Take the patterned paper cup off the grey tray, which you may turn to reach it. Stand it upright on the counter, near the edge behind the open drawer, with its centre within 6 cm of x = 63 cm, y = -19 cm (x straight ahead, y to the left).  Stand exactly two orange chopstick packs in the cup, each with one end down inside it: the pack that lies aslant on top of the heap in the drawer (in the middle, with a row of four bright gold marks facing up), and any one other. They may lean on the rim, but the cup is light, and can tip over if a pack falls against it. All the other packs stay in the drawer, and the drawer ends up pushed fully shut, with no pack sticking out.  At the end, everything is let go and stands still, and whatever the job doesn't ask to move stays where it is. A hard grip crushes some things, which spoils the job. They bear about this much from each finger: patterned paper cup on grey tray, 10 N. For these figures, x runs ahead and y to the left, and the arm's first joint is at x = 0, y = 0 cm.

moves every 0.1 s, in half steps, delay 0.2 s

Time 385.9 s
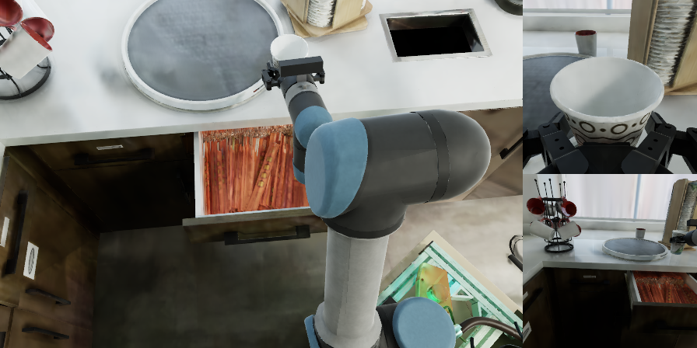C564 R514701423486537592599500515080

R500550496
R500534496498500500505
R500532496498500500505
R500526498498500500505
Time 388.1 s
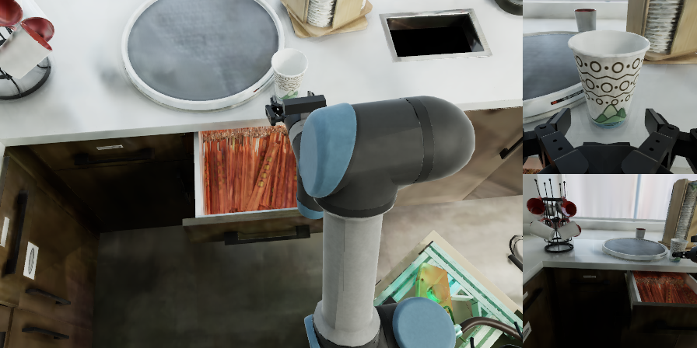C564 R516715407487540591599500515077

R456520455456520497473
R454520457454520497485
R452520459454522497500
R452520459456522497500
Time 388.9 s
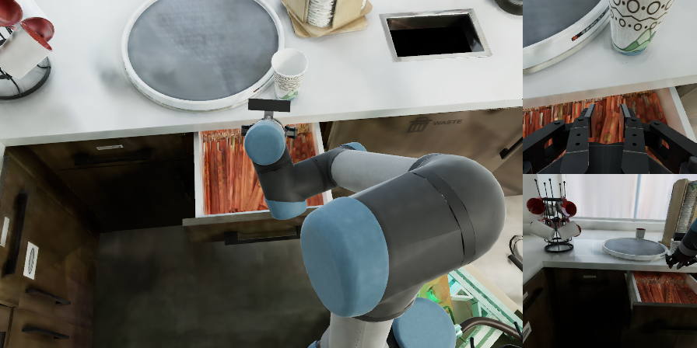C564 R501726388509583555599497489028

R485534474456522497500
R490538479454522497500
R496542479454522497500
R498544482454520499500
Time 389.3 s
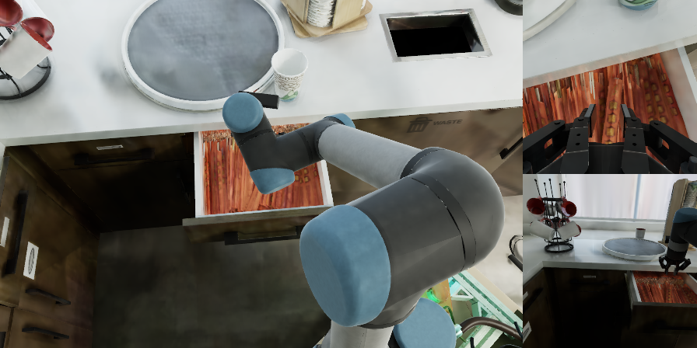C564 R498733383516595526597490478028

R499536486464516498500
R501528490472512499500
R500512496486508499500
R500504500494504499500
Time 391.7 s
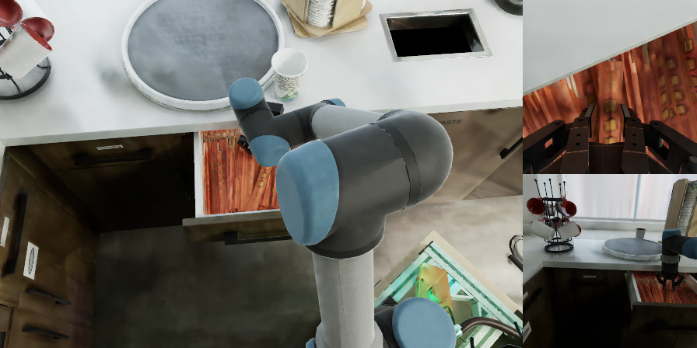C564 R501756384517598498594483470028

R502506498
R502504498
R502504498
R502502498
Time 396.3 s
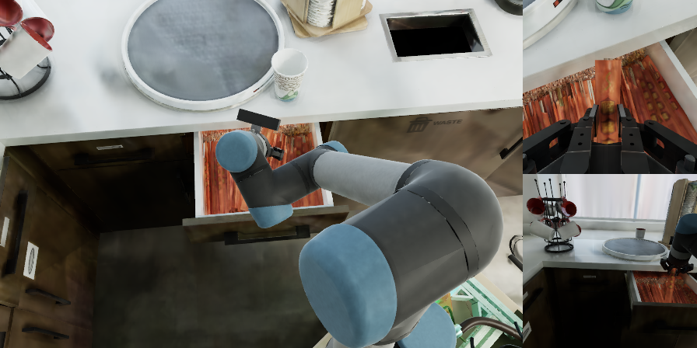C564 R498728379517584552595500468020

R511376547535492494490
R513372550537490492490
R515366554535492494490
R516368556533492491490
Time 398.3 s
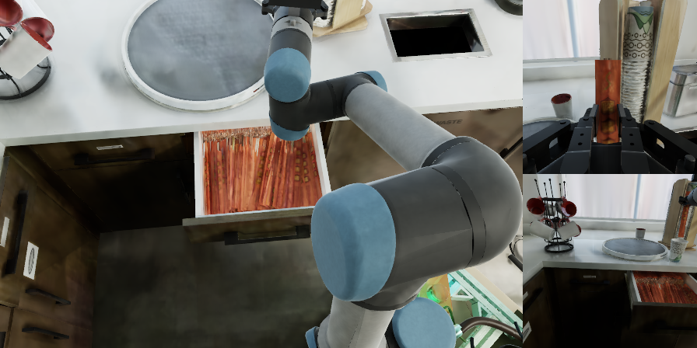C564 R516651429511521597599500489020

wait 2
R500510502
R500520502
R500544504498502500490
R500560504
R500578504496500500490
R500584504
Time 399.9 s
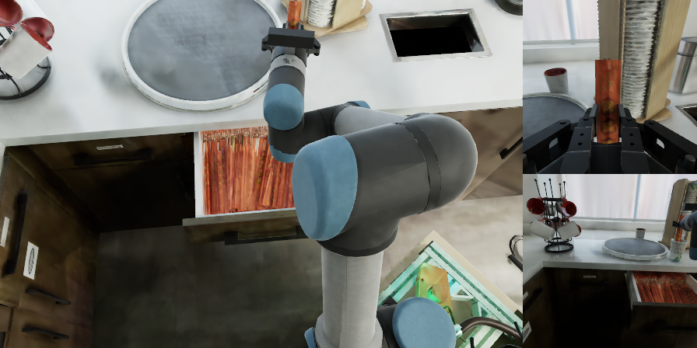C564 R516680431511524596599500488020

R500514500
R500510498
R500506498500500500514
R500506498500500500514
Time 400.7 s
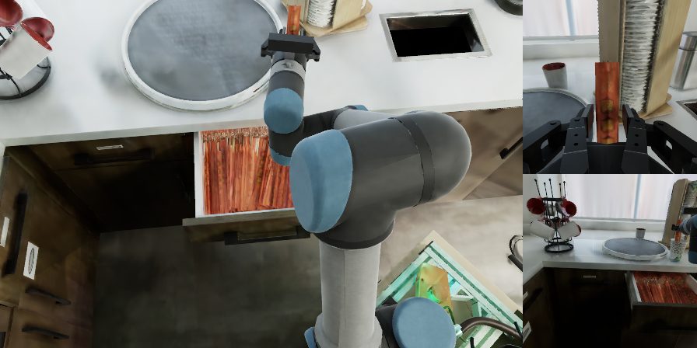C564 R516684431511526596599500488034

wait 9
R499498492
R498498484
R498494464496496483500
R497492447492492465500
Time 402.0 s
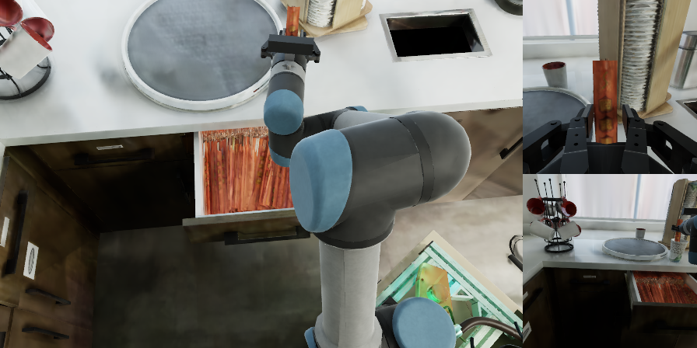C564 R516685430511526596599500488034

R502496422475486435500
R507504410462482416500
R512510401450474404500
R510514403446470404500
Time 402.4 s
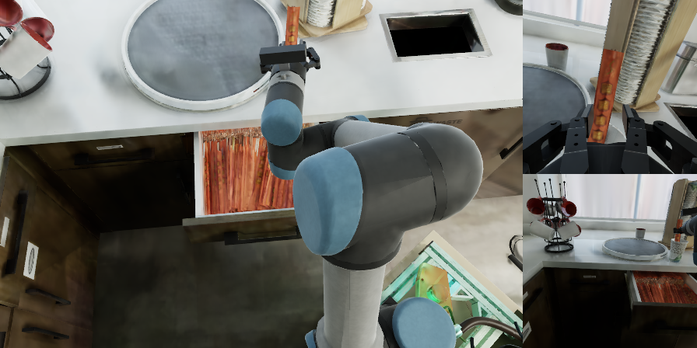C564 R516685420514532594596472496034

R501528410443466410479
R490538421441462411479
R475556435440456417480
R463564446438452419494
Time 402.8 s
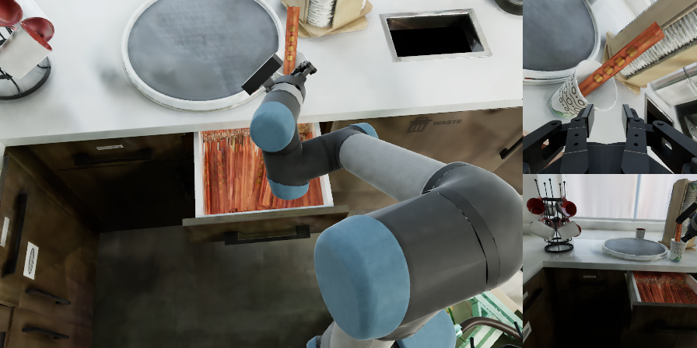C564 R517691401524555580555425536019

R452574457437448425500
R450576461435444427500
R448578462435440433500
R448580462432438437500
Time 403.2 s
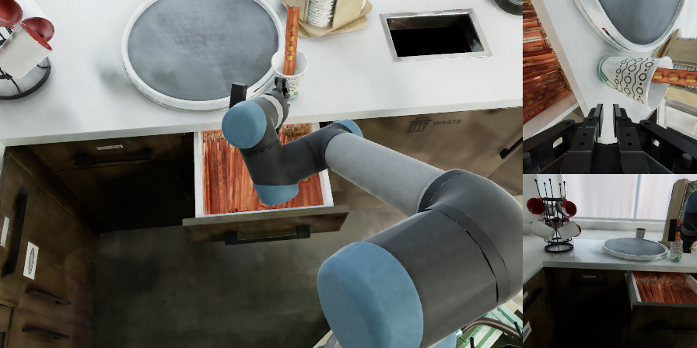C564 R510703393531569565507430571013

R448580462429436444500
R447580464427434448500
R455578473426432454500
R460578482426430456500
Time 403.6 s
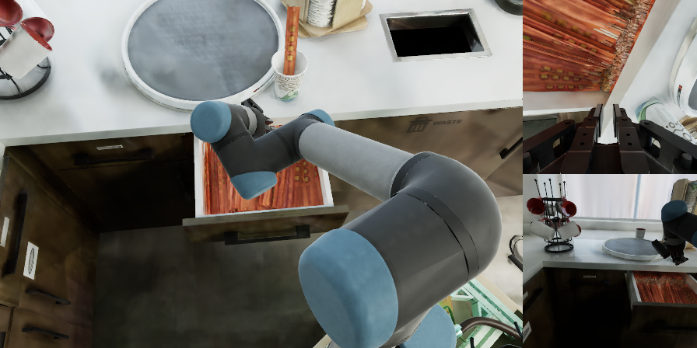C564 R501718386539580545454475585013

R472576495425428464500
R479576504425428468500
R488574515432440477500
R492572521440450482500
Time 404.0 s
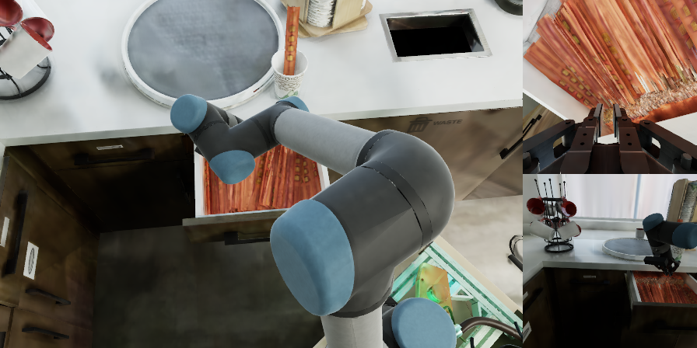C564 R495733383546585524421527555013

R496554522457470492500
R498538516468480495500
R499516508486492499500
R499506506494496499500
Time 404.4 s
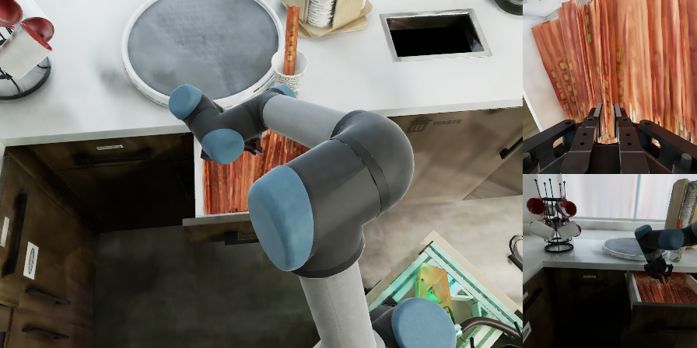C564 R494746386551586506414549516013

R500498504
R500498502
hold
hold
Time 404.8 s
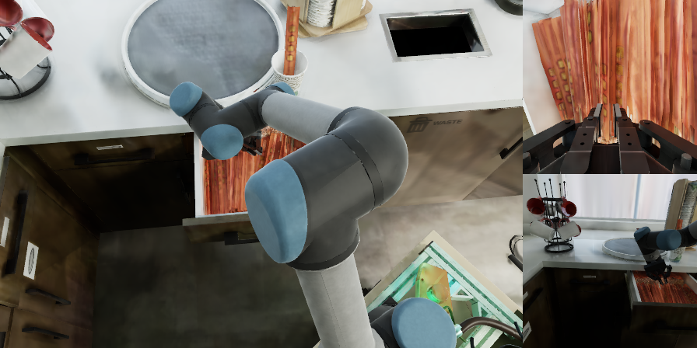C564 R494747386551586505414550513013

R500496502
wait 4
R504504502
R506510503
R516526502
R524538500
R530546501
R528544501498498500500
R522536498
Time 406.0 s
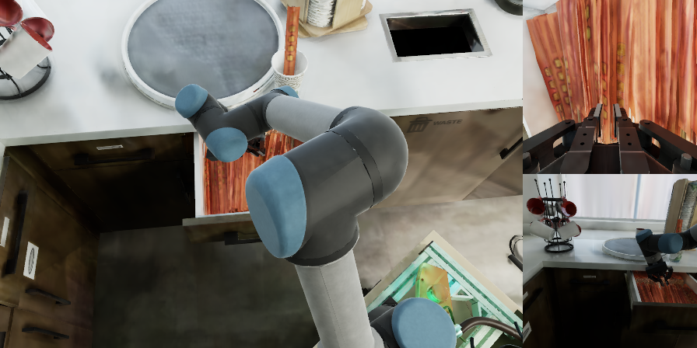C564 R496751387550586505414549513013

R516528498
R512522497
R512520497
R511516495
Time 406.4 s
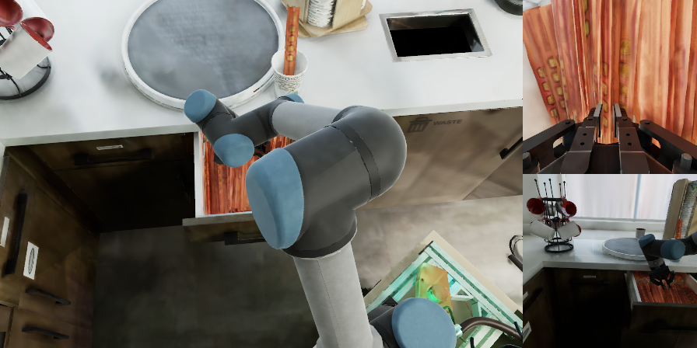C564 R500756388550586505414549512013

R508512497
R506508497
R504508496
R502508496
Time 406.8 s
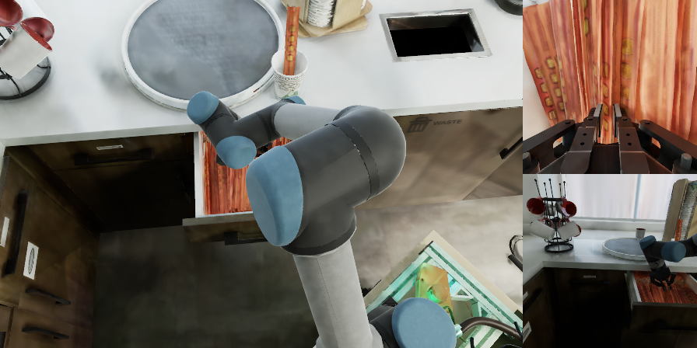C564 R501757388550586505414549512013

R502506496
R502506496
R502504496
hold
hold
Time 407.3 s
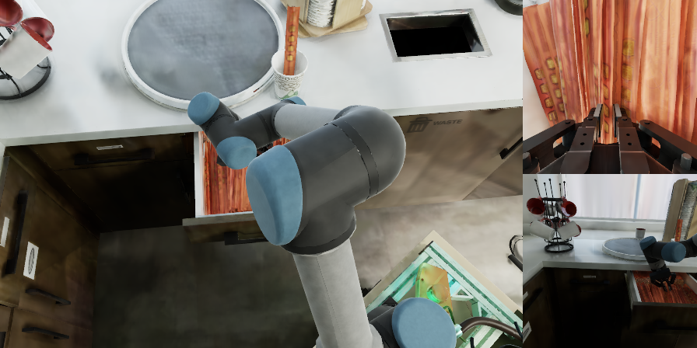C564 R501758387550586505414549512013

R500502500
R502504500
hold
hold
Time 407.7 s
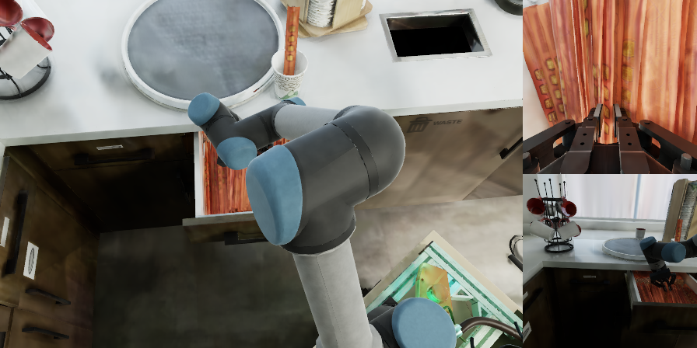C564 R501758387550586505414550512013

R500500500500500500487
R500500500500500500487
R500500500500500500487
R500500500500500500495
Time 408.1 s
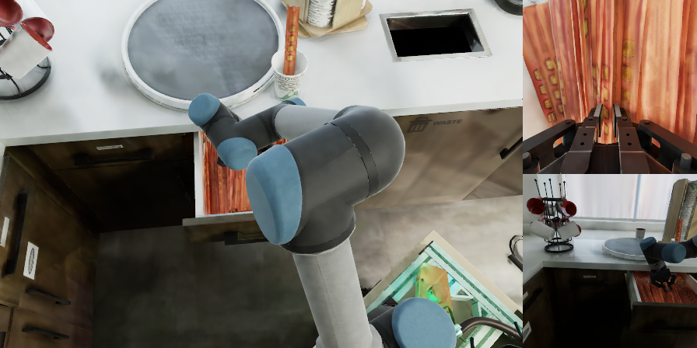C564 R502758387550586505414550512009

R500500500500500500495
R500500500500500500495
hold
hold
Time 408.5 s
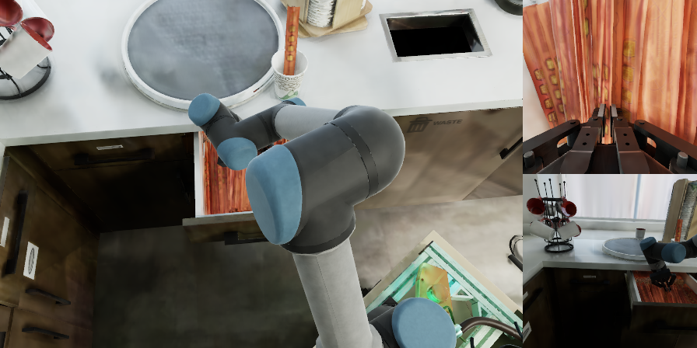C564 R502758387551586505414550512005

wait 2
R496498500
R494494499
R490484497500500502495
R488476497504502504495
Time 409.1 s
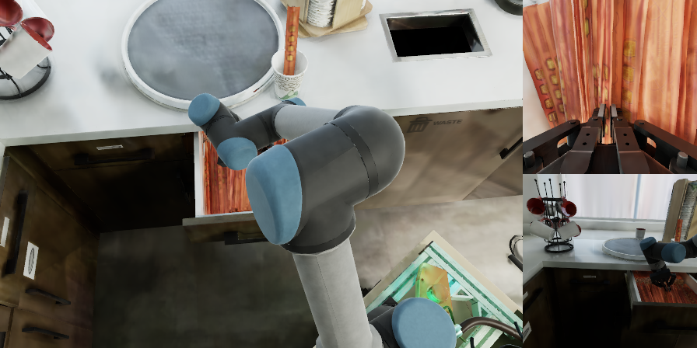C564 R502758387551586505414550512005

R489462493513504513496
R491452491520508520496
R494450481527510531496
R496452476531512533496
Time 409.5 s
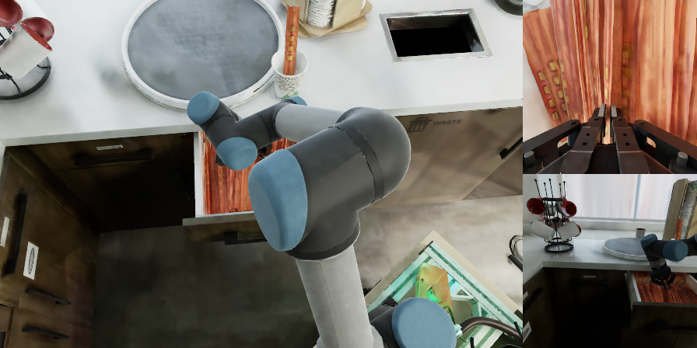C564 R500753386545589509411543517005

R501456466534514538496
R502456464536514538496
R499454466539510534496
R495450467540506526496
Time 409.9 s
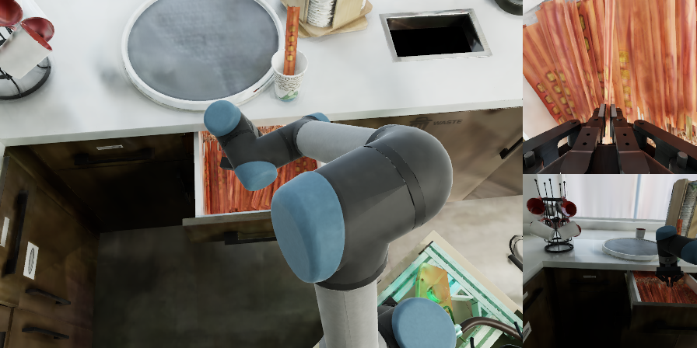C564 R500746380526593525407518530005

R489440469543500508496
R483434470547496497496
R482442476541494490496
R486454482531494491496
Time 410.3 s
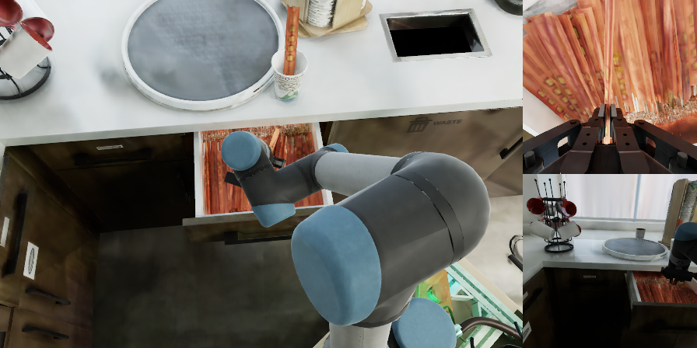C564 R499738375518587545406502534005

R491474491517496496496
R494488495506498499496
hold
hold
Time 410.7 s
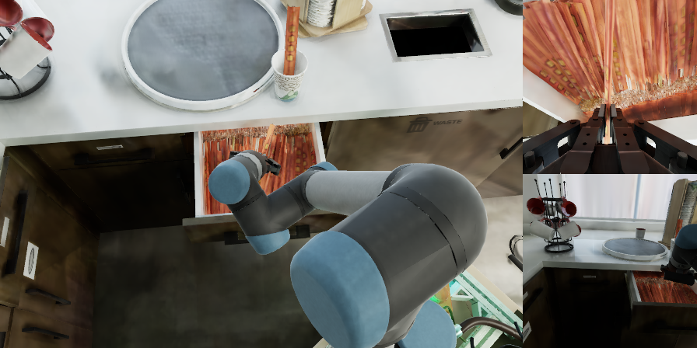C564 R497730372520577561405500531004

hold
hold
R499480506506498499496
R501464512511496495496
R501422526525492489496
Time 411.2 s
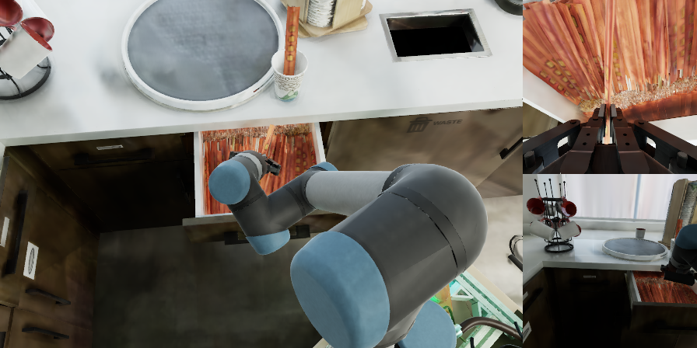C564 R497730372520577561405500531004

R500392538534490485496
R499364546542486482496
R501358550542486482496
R503356553542486482496
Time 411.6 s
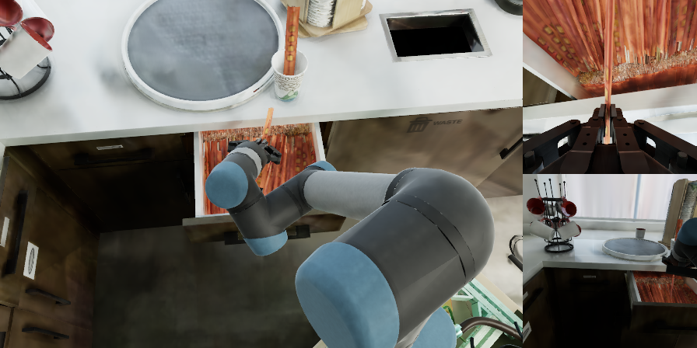C564 R497716377522565573404503527004

R506356555542486482496
R508358557540486482496
R512360560538488484496
R514364562536488484496
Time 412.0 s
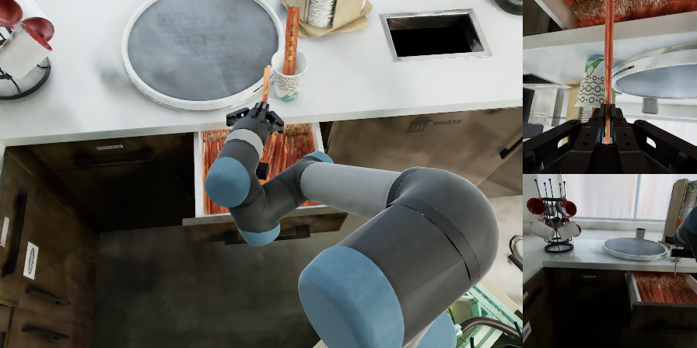C564 R498691386521541589402508519004

R516366562536488484496
R517384568532488485496
R519404572529490487496
R525448585523492490496
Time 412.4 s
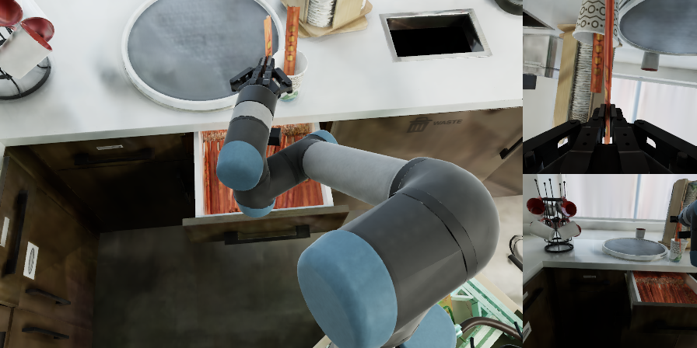C564 R501666397516517597402514514004

R529478591521494490496
R526502579513496493496
R520504560509498495496
R511504531
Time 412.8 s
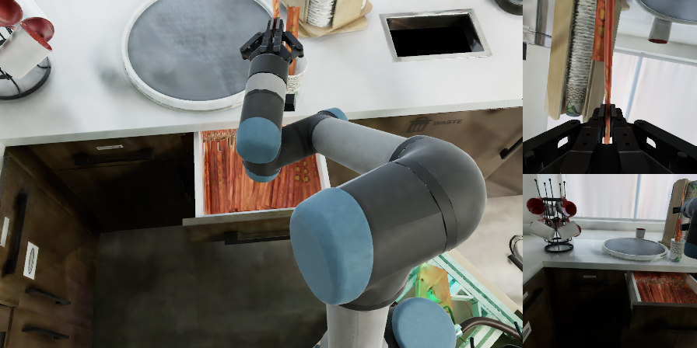C564 R506657414512500599403519511004

R505502515
hold
hold
R500508502
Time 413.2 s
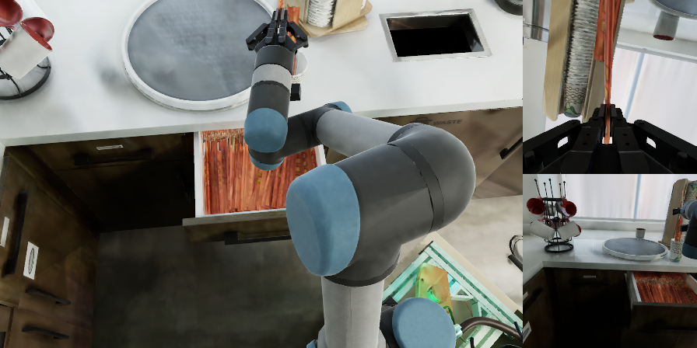C564 R507657418511499599403520511004

R498516502
R496540504500500498496
R495560506498500496496
R493578505499500494496
R493580505499500494496
R493584505499500494496
